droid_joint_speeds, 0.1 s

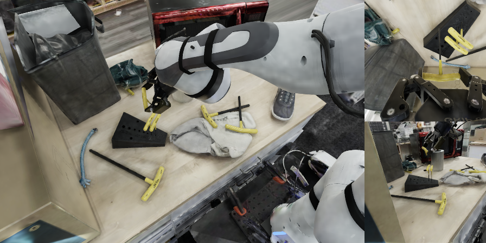R joints 19 -5 0 -136 60 157 -103, 562 217 193, 42 50 -76, -89 40 -23, 79. Camera 110 383 760, 46 -31 -83, -57 -82 0

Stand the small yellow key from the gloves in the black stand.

[0.10, 0.17, 0.11, 0.17, 1.44, 0.14, -0.65, 0.57]
